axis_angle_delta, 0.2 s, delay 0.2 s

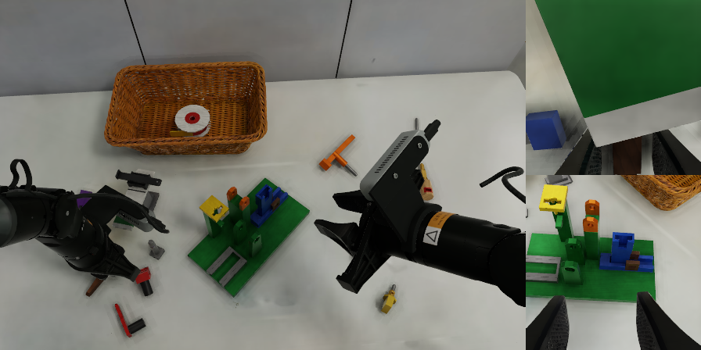R 220 -94 212, 55 60 -59, 76 -65 5, 37. L 253 251 18, 5 -2 -100, -52 -85 -1, 27. Camera -1 15 684, 52 -4 -85, -9 -100 0

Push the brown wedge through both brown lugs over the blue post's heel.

right position: 0.0 0.0 0.0; rotation: 0.40 0.90 -0.19 0.1; gripper: 3.6
left position: 0.0 0.0 0.0; rotation: -0.16 -0.99 -0.06 0.1; gripper: 0.0
